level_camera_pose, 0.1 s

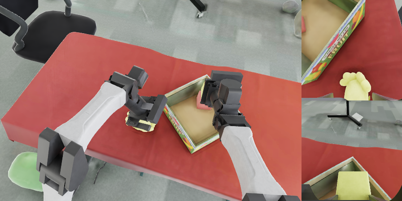R 241 644 408, 9 46 88, 99 0 -11, 49. L -22 687 325, 50 86 -10, -40 13 -91, 74. Camera 770, 0 86 51, 100 0 0
R560661352509546588599500489049 L494672331550586490460513409074

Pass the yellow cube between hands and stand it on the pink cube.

R560661352509546589599500489008 L495672331550586489459512409074
